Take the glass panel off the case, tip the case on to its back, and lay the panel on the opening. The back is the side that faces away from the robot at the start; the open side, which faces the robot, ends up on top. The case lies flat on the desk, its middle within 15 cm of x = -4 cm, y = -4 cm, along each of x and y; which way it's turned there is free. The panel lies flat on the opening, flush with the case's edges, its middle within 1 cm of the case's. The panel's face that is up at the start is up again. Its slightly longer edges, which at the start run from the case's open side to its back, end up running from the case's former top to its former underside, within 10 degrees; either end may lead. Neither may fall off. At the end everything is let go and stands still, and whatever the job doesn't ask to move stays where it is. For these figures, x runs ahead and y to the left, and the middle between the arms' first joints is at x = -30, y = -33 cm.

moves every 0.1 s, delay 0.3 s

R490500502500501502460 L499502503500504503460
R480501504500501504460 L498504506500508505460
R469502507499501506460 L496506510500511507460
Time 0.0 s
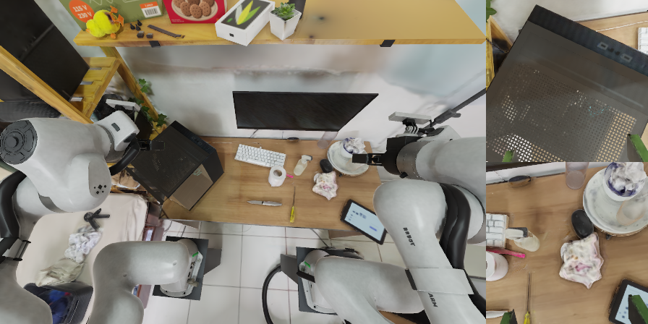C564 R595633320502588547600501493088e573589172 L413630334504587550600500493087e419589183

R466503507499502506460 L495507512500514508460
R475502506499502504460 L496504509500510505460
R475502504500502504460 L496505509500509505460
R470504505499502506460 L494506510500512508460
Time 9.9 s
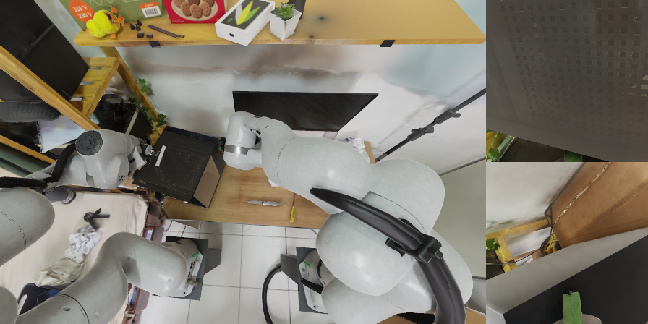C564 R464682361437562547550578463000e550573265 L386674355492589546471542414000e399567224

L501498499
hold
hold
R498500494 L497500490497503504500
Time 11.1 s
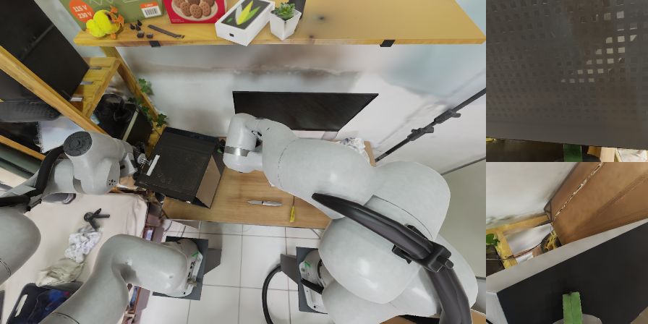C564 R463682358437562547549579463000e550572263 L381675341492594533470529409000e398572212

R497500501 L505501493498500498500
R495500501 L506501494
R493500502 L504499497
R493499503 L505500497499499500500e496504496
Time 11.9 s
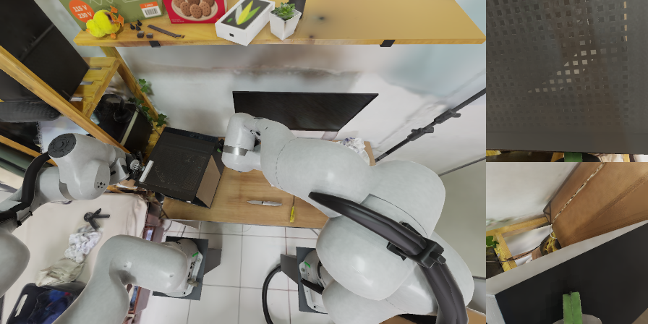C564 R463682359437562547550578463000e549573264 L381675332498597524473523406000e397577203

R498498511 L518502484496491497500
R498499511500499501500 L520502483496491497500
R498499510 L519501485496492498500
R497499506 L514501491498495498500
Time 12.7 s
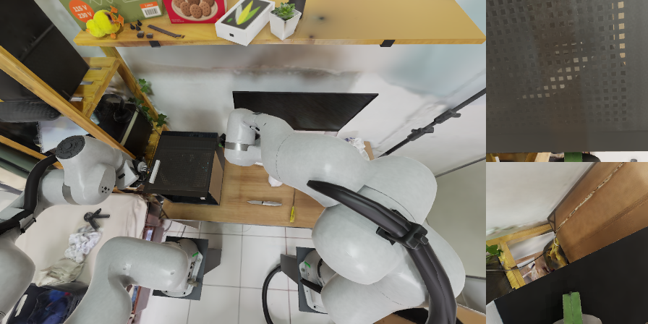C564 R464682366437562547550579464000e549574268 L388676323498599516493516402000e400580197

R496499502 L509501497
R496499502 L509501497499498499500
R496499503 L510501496499497499500
R496499504 L512501495499497499500
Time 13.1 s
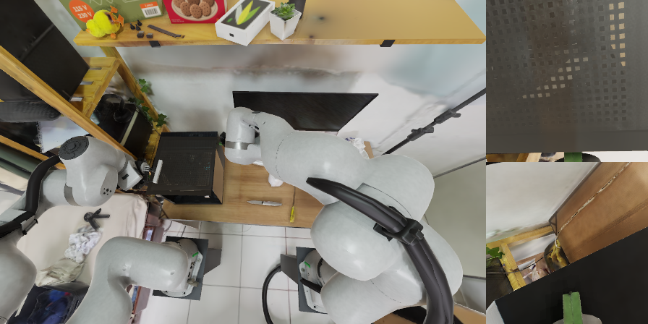C564 R464682368437562547550579464000e549575269 L391676320498599514499514401000e400581195

R496499502 L510501497
R496499500 L507501498
R496499499 L505501499
R496499499 L505501499
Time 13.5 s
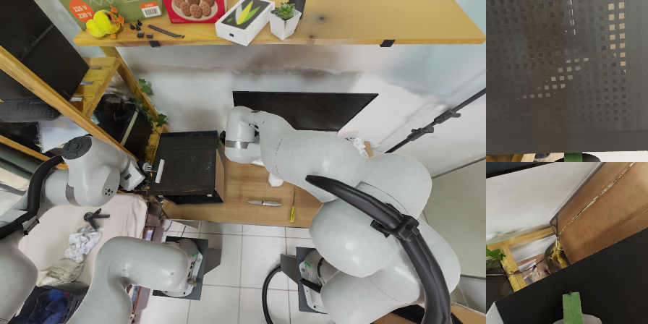C564 R464682370437562547550579464000e549575269 L393676319498599513503513401000e400582194

R496499499 L505501499
R496499499 L505501500
R496499499 L505501500
R496499499 L505501500
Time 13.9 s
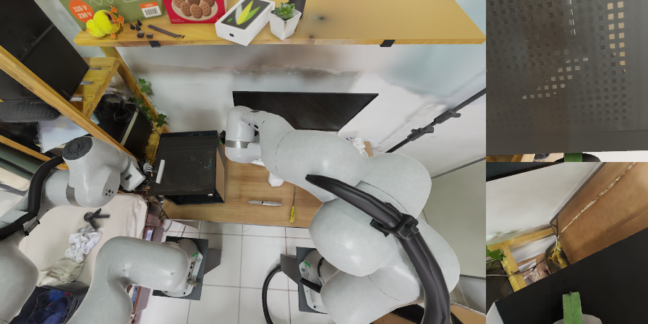C564 R464682370437562547550579464000e549575269 L393676319498599513503513401000e400582193

R496499499 L505501500
R502498497500497503500 L497489501500496498500
R508498495501494505500 L490478502501493496500
R514495488501492507500 L490467503502488495500
R519494484502492507500 L497467503503485495500
R517492479502492508540 L506469504503484495540
R517493478502492508540 L507471505503483495540
R515491475503492507540 L507474505503484494540
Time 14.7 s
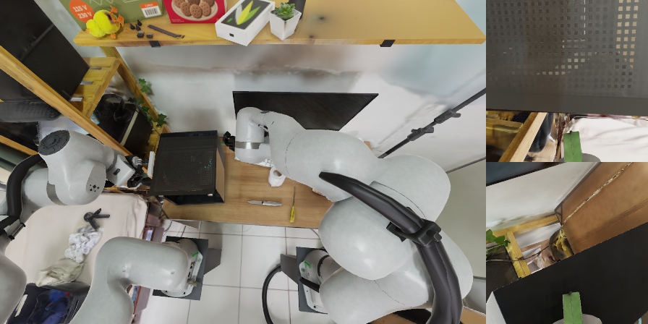C564 R467681367429556542547583469000e553573268 L390666320503599515518515403000e401584191

R513489474503492508540 L508476505503484495531
R512489471502492508532 L510478504503483495523
R513491471502491508523 L511479505503483495514
R511490469502491507514 L512481505503484494505
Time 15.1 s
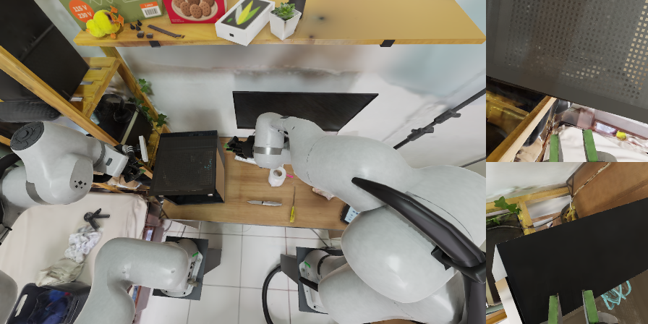C564 R472677358418546535540589477026e560568261 L393654322506597522542517411025e403586189

R510489468502492508505 L511481506503484494500
R508489467502492508500 L512483507503483495500
R507490467503492508500 L513484507503483495500
R505491467503492507500 L514486507503484495500e507502496
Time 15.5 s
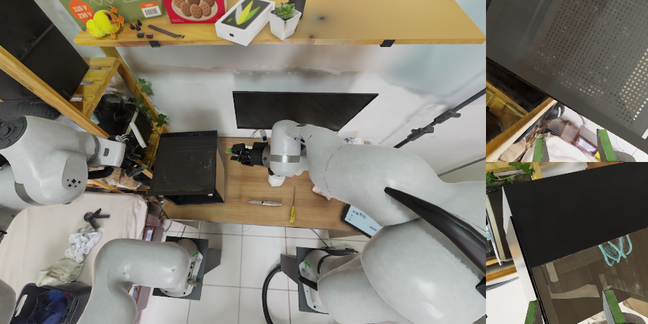C564 R476673345410535525532593484053e565565255 L398646325509596528564516425044e407586187

R504490467502492507500 L514486507504484494500e507503496
R503491466502492508500 L515487507504483494500
R502492467502492508500 L515489507503483495500
R500495468502492508500 L514491507503483495500
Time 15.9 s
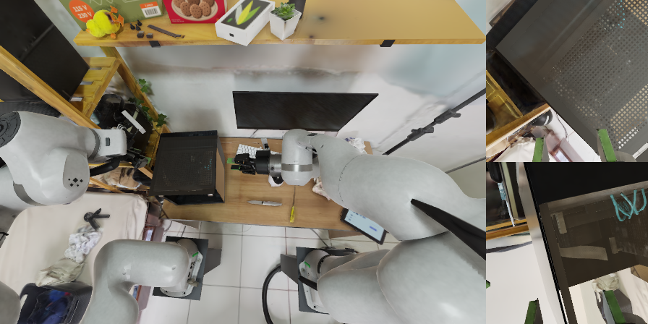C564 R477669331404524514523597491053e568564250 L403639328509594534582513444044e410586186

R498494472503493507500 L514492508503485495500
R500497483502496505500 L509496505502491497500
R500499486501497504500 L508496504502492498500
R498499486501496504500 L507496504502491497500
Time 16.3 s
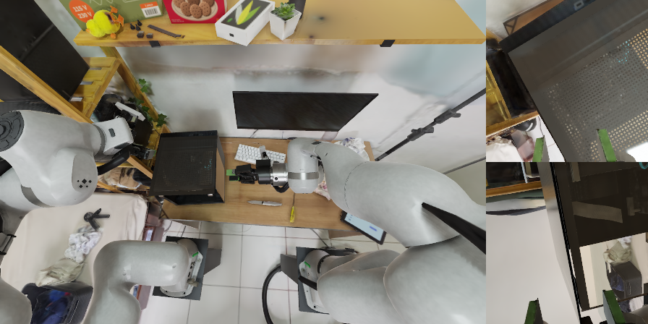C564 R477666317401512502512599496053e569563248 L409634331507591541594507467044e414587185

R498499485501496504500 L509496504502492498500
R498500489501497503500 L506498503501493498500
R500500494 L503499502501496499500
R500500495501499501500 L503499502501496499500
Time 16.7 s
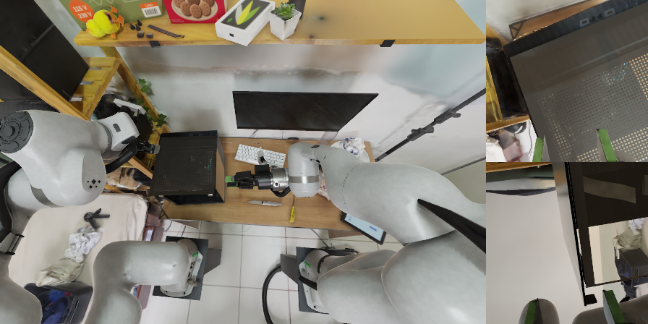C564 R476665311400506496506600498053e569563249 L413632333506590544598504479044e417587185

R499500494501498502500 L504499502501496499500
R498500493501498502500 L505499502501496499500
R498502494501498502500 L504499502501495498500
R498500494501498502500 L503499503501495499500
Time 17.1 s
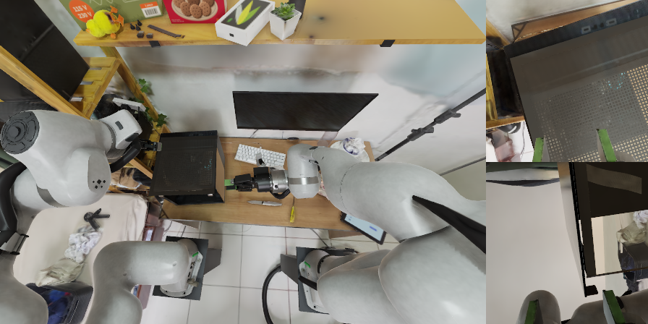C564 R475665308400503493503600499053e568564250 L415631333505589545599502486044e419587185

R499500495 L503499502501497500500
hold
hold
hold
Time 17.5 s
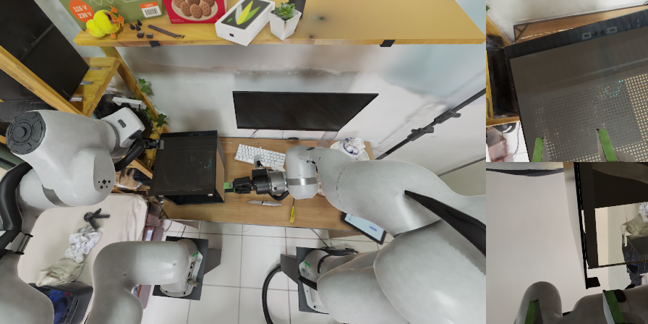C564 R474665305400500490500600500053e568564252 L417631334504588547600500492044e420586185

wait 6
R488506499500501500491
R476513497500503500491
R466514496500502500494
R469508499
R477502502500501500500
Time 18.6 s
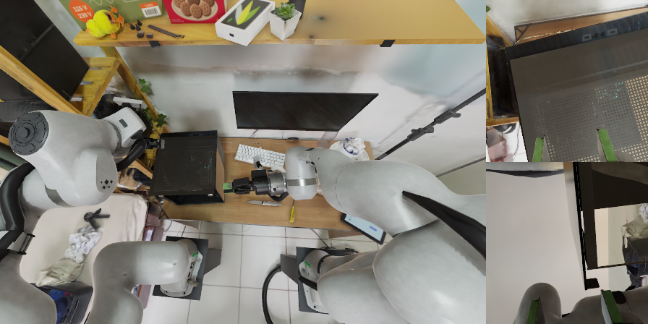C564 R472666304400500492500600500047e567564252 L417631335503588547600500493044e421586185

R482502500
R484502499
R486501501
R491501501
